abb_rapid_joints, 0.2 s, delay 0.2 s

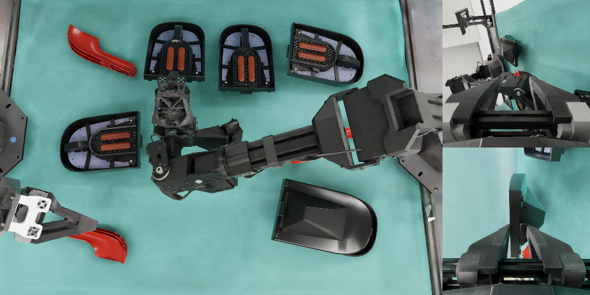R joints 10 51 -25 -67 88 -151, 96 69 105, 93 2 -36, -36 3 -93, 21. L joints -46 -31 47 53 33 24, -171 168 253, -19 -82 -54, 14 53 -84, 40. Camera -192 -10 791, 23 -1 -97, 1 -100 1
T_ROB_R: MoveAbsJ [9.8,50.5,-24.7,-67.0,88.4,-150.7], vmax, fine, tool0;
T_ROB_R: g_MoveTo 20.7;
T_ROB_L: MoveAbsJ [-45.8,-31.2,47.1,53.2,33.1,23.5], vmax, fine, tool0;
T_ROB_L: g_MoveTo 40.5;

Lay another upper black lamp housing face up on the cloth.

T_ROB_R: MoveAbsJ [9.7,50.1,-24.5,-67.4,88.7,-150.8], vmax, fine, tool0;
T_ROB_R: g_MoveTo 0.0;
T_ROB_L: g_MoveTo 39.6;
